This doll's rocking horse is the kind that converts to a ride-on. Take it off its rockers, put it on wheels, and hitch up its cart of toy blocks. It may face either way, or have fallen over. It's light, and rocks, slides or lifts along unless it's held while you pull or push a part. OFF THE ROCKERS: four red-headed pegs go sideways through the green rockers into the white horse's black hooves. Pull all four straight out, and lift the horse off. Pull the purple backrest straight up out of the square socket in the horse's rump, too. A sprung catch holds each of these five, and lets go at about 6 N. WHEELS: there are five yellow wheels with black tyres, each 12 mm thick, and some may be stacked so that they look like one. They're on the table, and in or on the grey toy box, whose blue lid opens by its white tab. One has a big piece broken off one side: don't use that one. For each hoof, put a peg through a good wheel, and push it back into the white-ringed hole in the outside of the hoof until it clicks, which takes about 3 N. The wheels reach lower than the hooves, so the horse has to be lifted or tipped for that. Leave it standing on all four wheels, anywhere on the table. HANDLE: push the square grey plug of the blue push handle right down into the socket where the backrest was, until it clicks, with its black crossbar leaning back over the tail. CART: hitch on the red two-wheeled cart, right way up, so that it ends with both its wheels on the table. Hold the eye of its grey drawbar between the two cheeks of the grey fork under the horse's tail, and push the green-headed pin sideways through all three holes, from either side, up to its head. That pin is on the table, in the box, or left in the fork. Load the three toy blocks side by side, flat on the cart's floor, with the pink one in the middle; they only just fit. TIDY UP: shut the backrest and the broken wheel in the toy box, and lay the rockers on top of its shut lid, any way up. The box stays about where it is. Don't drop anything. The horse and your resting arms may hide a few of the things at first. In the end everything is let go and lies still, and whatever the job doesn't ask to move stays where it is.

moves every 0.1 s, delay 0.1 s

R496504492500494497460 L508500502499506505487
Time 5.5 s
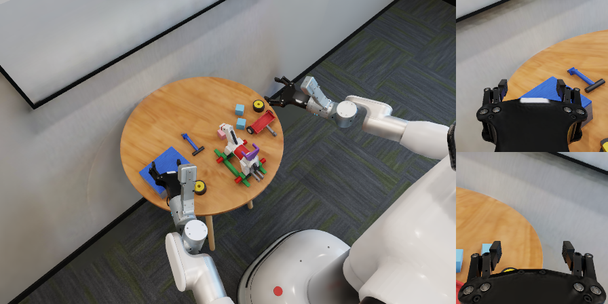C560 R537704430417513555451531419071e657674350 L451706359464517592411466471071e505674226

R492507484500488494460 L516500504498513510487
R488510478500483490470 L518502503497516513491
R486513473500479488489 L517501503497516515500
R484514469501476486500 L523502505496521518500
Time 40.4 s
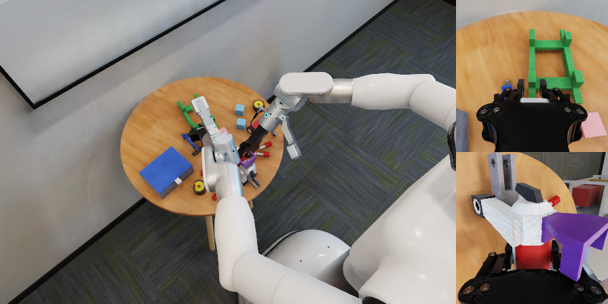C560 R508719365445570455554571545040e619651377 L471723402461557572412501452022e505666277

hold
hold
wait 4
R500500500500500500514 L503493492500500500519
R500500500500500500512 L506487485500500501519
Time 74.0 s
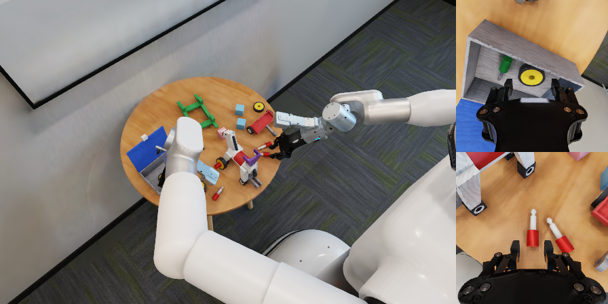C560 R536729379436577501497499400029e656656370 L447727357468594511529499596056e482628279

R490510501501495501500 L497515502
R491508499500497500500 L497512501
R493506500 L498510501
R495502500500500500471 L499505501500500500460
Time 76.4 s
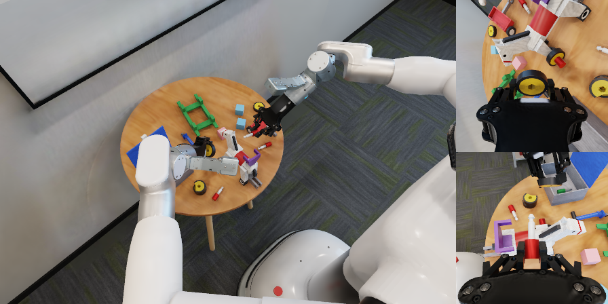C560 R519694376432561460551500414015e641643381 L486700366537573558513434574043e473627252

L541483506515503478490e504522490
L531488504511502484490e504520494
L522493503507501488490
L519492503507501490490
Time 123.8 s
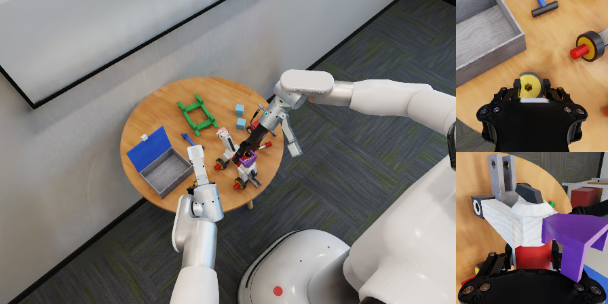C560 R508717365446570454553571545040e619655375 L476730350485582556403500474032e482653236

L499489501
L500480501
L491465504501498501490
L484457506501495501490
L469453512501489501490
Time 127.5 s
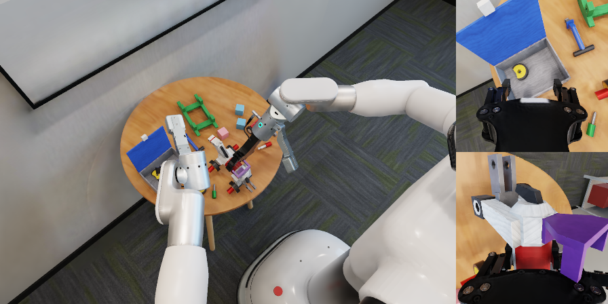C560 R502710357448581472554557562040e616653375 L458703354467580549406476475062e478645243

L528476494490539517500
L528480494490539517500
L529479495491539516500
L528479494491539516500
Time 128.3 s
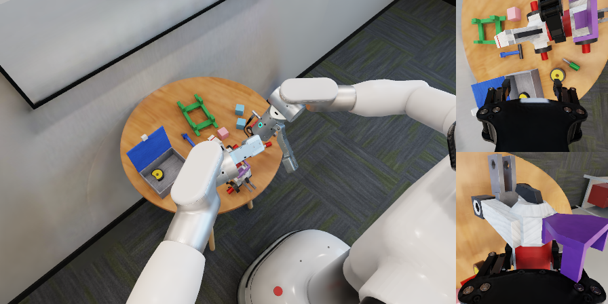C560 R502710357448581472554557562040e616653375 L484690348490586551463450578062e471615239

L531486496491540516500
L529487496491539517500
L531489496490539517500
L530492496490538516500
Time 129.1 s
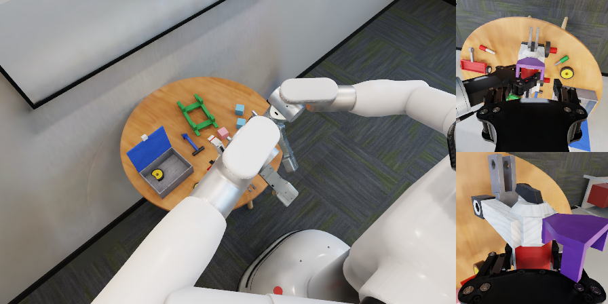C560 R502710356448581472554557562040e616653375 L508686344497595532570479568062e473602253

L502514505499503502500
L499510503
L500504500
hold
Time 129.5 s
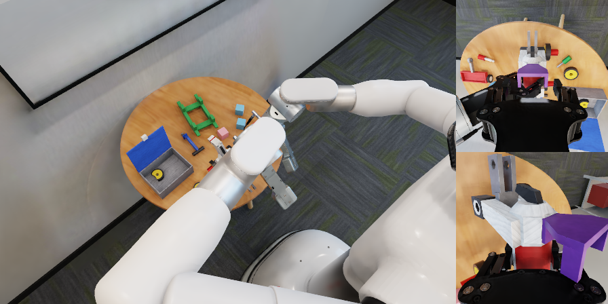C560 R502710356448581472554557562040e616653375 L509690345496595531575482564062e473603258

hold
L499507503
L499513505
L499517504
L499518504
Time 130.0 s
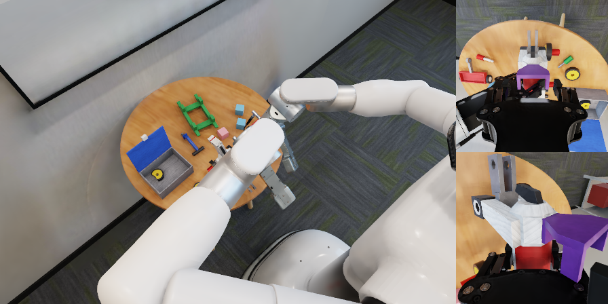C560 R502710356448581472554557562040e616653375 L509693346496595531575482564062e473604259

L499515504
L500512503
L500506502500501500460
L500502500500501500460
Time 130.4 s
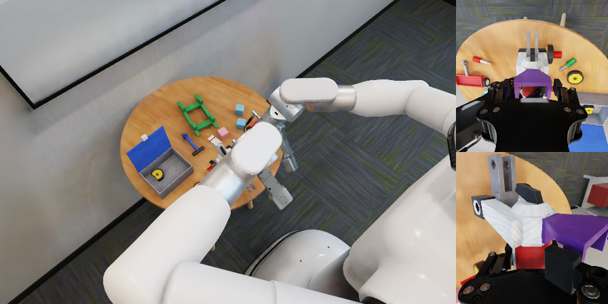C560 R502710356448581472554557562040e616653375 L509698348496595531575482564056e474606262

L500500500500500500460
L500500500500500500460
L500500500500500500460
L500500500500500500460
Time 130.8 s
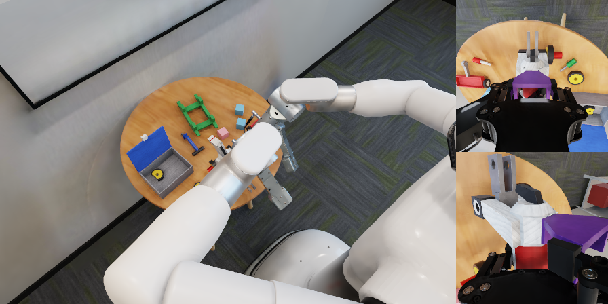C560 R502710356448581472554557562040e616653375 L509699348496595531575482564050e474606262

L499494499
L499489497
L500482496
R502502503 L501477497
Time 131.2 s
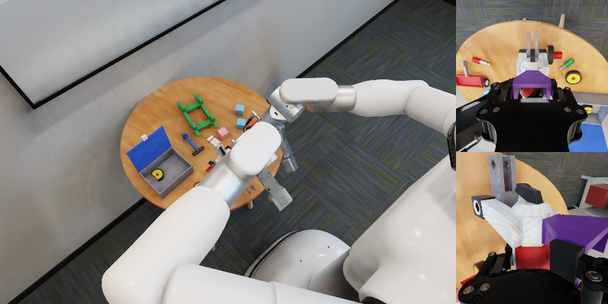C560 R502709355447580471553558562040e616653375 L508696346496595530575483564050e473605261

R502502503 L500481498
L499487499
L498493500
L499496500
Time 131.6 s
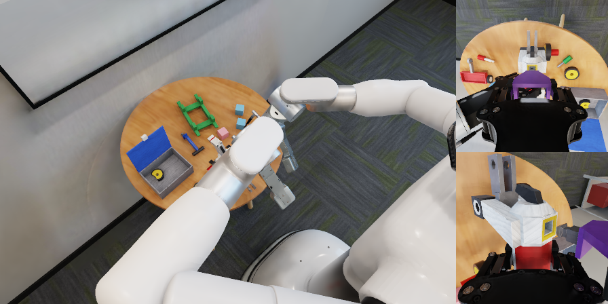C560 R502710356448580472554557562040e616653375 L509691345497595531575482564050e473603258

L489494498501500501490
L478491495502500503490
L458485493504500506490
L445481490505501507490
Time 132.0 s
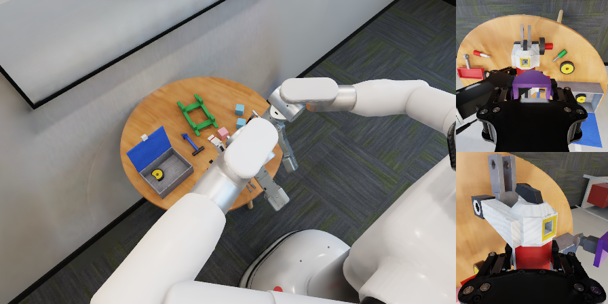C560 R502710357448580472554557562040e616653375 L503688344494594533576483562050e473602253

L435485496507500510490
L431491502509500512490
R503502504497500501490 L433501507509501513490
R506504508493500501490 L434507511509500513490
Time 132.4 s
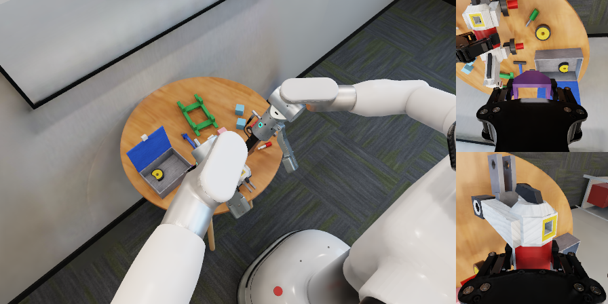C560 R502710356448580471554558562040e617653375 L477683345481588544581489558050e472603241

R510507517488501500490 L442523514508501513490
R511508520485502501490 L447533518508501513490
R510510521487502501490 L468549518505500509490
R509511516490502500490 L485558519503500506490
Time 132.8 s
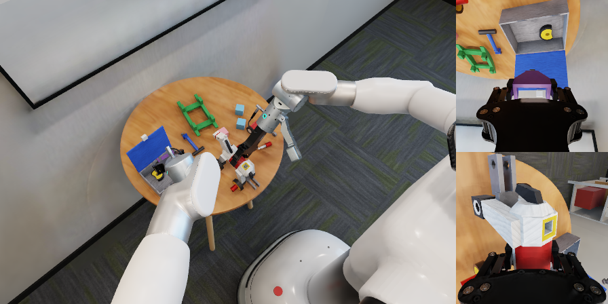C560 R506713362446573458553568551040e619654375 L454691353465575556583496556050e471609242

R504510508495501500490 L497555517501501504490
R500508502 L499547513501501503490e503529524
R498504498e498495503 L500535508e503524515
R499501498e499492505 L501531502
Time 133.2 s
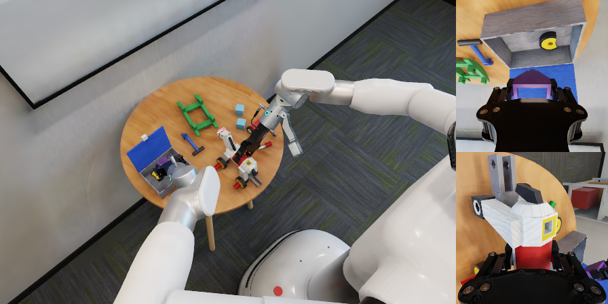C560 R508717365445570454553571545040e619655375 L451710360461571559584500555050e472618253

L500526501
L500525500
L501522499
L501519500
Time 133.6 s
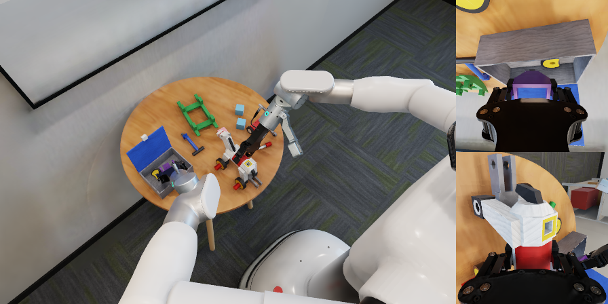C560 R508717365446570454553571546040e619653376 L451720360462571559584499555050e473624256

L500510500
Re500495503 L500504500
Re500496503
hold
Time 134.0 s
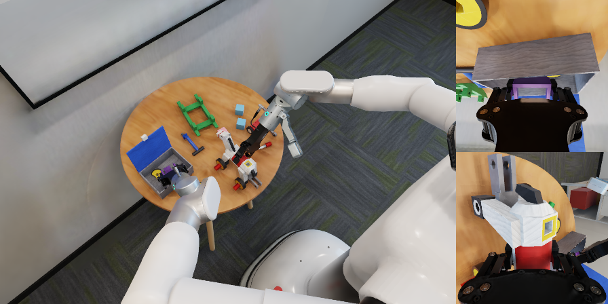C560 R508717365445570454553572545040e619652376 L451724360462571559584499555050e473626258

hold
hold
hold
R500500500500500500514 L500500500500500501514
R500500500500500500512 L500500500500500501512
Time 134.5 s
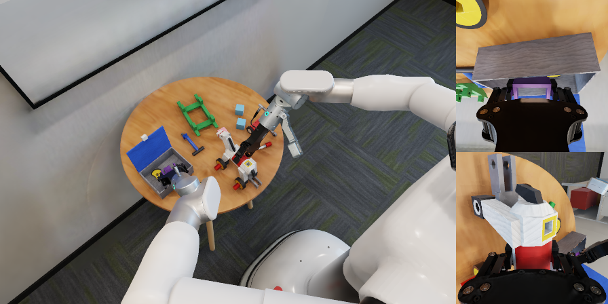C560 R508717365445570454553572545040e619652377 L451723360461571559584500555050e473626258

R500500500500500500510 L500500500500500500509
L501501500
hold
hold
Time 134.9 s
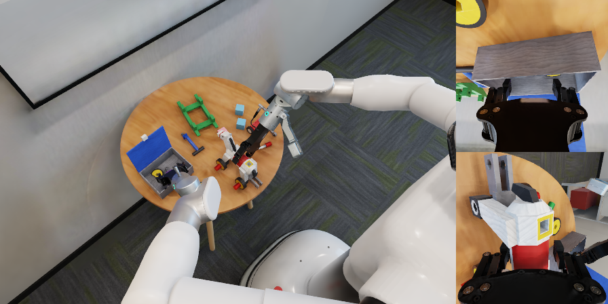C560 R508717365445570454553572545051e620652377 L451723360461571559584500555060e473626257

hold
R506492505 L504492493
R512485510 L508485487
R520474520499502499477 L520474483496496497500
R526468525497504498477 L531468481492492493500
R527477528488516492485 L545481487489488489500
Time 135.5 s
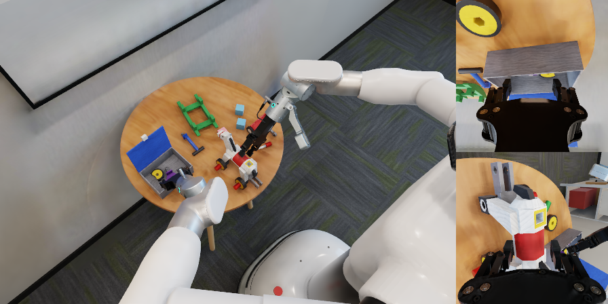C560 R514709369445569453555572542038e625649379 L457719353461575553581500559060e472623254

R526489525479527487500 L551501487486485487500
R528504523477530484500 L545518493489490489500
R528511521476530483500 L531527497493494493500
R529516520476530483500 L515526496495496496500
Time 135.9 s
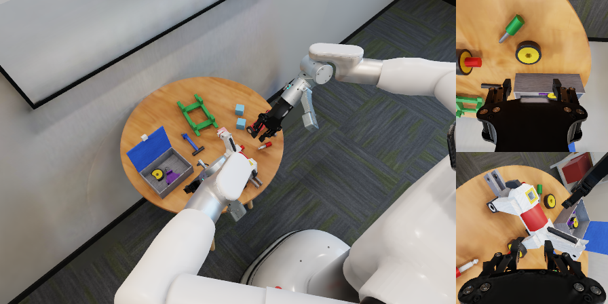C560 R523704379439564454574567495029e637644381 L474720348466588533569499573060e473622259

R529516519476530484500 L510518498498498498500
R528517519475530484500 L503508499
R527518520475530484500 L502503499
R527529519476529484500
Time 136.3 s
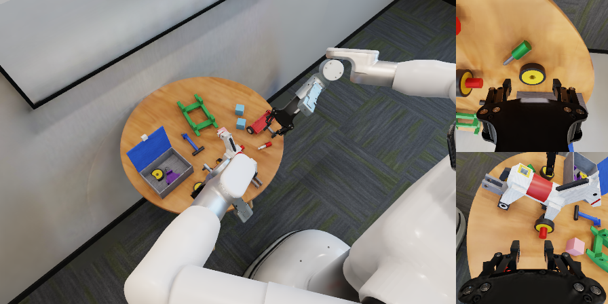C560 R534709387433562459571538441029e646645380 L478726347468590529566500575060e474625263

R527538519477528485500
R516541511482522488500
R506538506488515492500
R496526497494507496500
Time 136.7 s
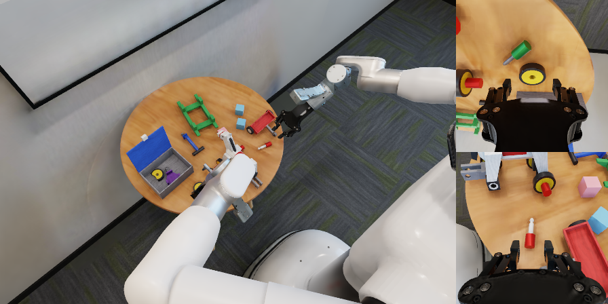C560 R542722393431564465549505413029e649648377 L477726347468590529566500575060e474625263

R492517495498502498500
R494508495
R499504497
R502503500
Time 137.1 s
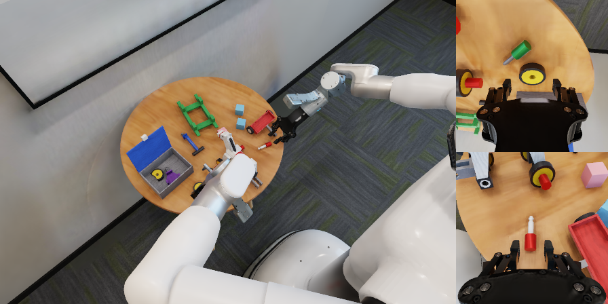C560 R539727392431564465545500411029e646651376 L477726347468590529566500575060e474625263

R502503500
R502503499
R502503499
R502503499
R502502499
R502502499
R501503499
R501503499
R501503499
R501503499
R501503499
R502503499
R502502500
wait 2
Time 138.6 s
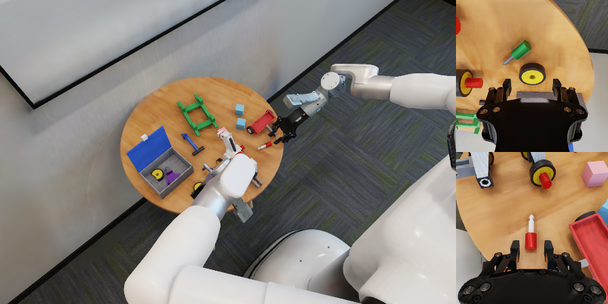C560 R539728392431564465545500411029e646652376 L477726347468590529566500575060e475626263

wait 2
R497505497 L498505502
R494509495500501500500 L496510503
R491510492 L496513503
R491511492 L496514503
R492509494 L497512503
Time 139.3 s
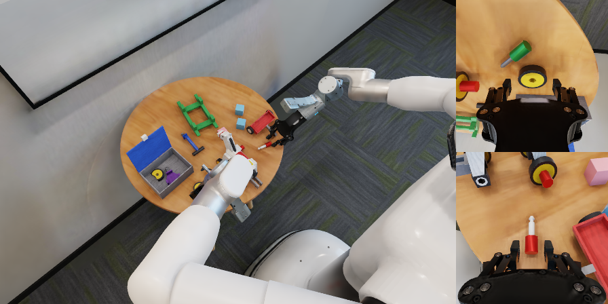C560 R537731391431564466544500410029e645653376 L476730348468590529566500575060e475627264

R493507495 L497510502
R496503498500501500471 L499506501499500499460
R498501499500501500471 L499502500499500500460
R500500499500500500483 L500500500500500500460
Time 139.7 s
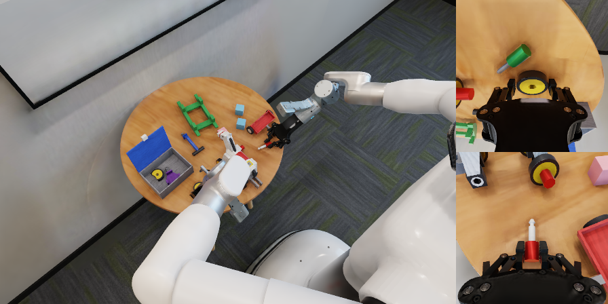C560 R535733390431564467544500410016e642654375 L475733349468590528566500575046e476629266

R500500499500500500485 L500500500500500500460
R500500499500500500485 L500500500500500500460
R500500499499500500485 L500500500500500500460
R500492499 L500490500
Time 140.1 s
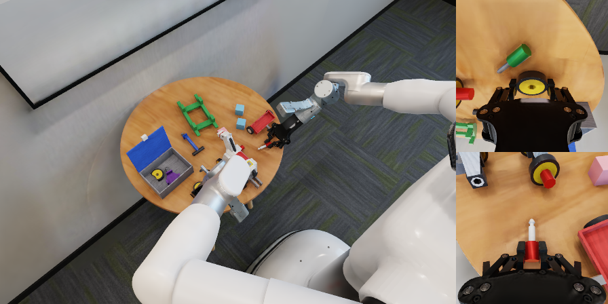C560 R535733389431564466544500410015e643654375 L475733349468590528566500575043e476628266

R500483500 L500481500
R497471500499499503490 L502465505502500497490
R495463500499499505490 L506455509503501494490
R494456498497497508490 L508443513505501491490
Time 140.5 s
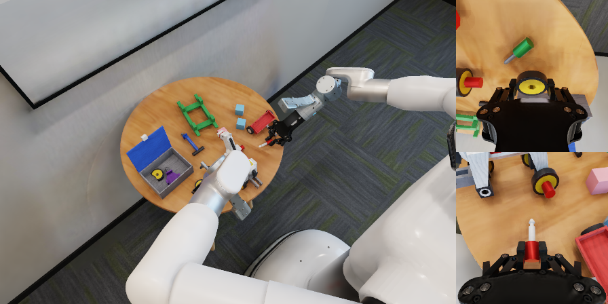C560 R535726389430563465544499410015e645652376 L477725349472592528566497575043e474625263

R493450496495496511490 L511437514506502489490
R492455498495497510490 L515437519509502485490
R494463498496497508490 L520441522510501482490e496490481
R495473498498497506490 L524458524512500478490e498502485
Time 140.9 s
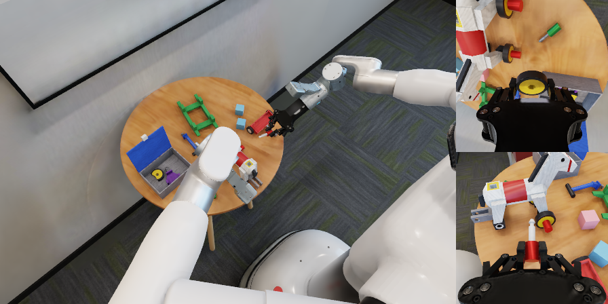C560 R533709387425551458549499413015e648650377 L485703354492593536566478572043e472617256

R496481499499498505490 L528473526513500475490
R498489500 L528488523512499474490
R499495500 L529492524512498473490
R499497500 L530499522512497473490
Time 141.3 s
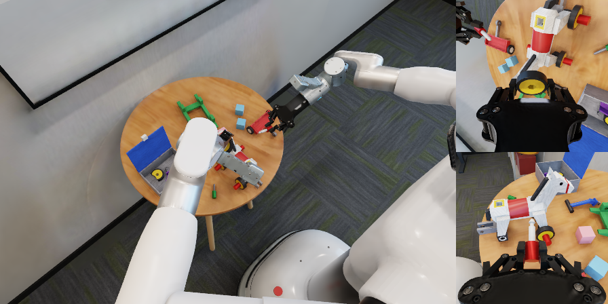C560 R532704387424547455551500414015e648649377 L498691365525581553551443564043e472620253

R499497500 L530504523512496473490
R499497500 L531512521512495474490
R499497500 L530518520512494476490
R499497500 L526524516509495480490
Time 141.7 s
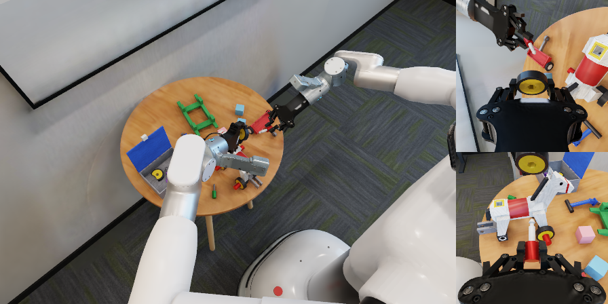C560 R532704387424547455551500414015e648649377 L511691375548555569520417552043e473630254

R499498500 L522526513507495483490
L515520509505496488490
L511516505502498492490
L505507503501499497490
